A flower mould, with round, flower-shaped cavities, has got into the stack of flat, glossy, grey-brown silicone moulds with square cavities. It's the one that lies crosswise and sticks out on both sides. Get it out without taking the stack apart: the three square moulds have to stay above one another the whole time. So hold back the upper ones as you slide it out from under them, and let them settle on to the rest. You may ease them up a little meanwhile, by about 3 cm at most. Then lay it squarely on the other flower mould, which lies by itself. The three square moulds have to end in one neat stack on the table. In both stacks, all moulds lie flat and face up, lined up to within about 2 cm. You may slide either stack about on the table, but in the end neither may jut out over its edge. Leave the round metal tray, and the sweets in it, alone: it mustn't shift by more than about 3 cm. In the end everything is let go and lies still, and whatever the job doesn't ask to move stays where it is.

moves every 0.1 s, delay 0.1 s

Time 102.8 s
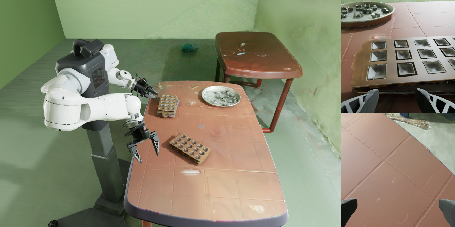C537 R481693419536581453421500439083e420603390 L481711579588544483482500402037e354646581

L510508498
L511506498
L512503497
L513501496
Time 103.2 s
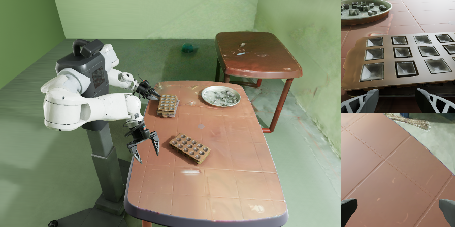C537 R481693419536581453421500439083e420603390 L485714579588543482480500402037e356653580

L513500496
L503499499
L493497501
L492498502
